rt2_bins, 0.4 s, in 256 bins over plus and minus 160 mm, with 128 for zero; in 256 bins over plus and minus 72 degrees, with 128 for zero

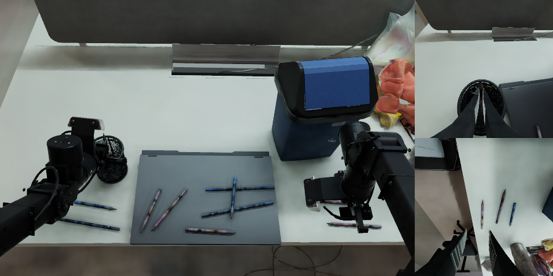R 345 -324 114, -1 -17 -99, 100 -1 0, 38. L 472 256 118, 86 -12 -50, -10 -99 6, 7. Camera -4 -2 856, 57 0 -82, 5 -100 3

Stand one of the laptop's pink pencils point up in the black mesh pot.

0 128 128 128 128 128 128 143 128 127 129 128 128 128 255
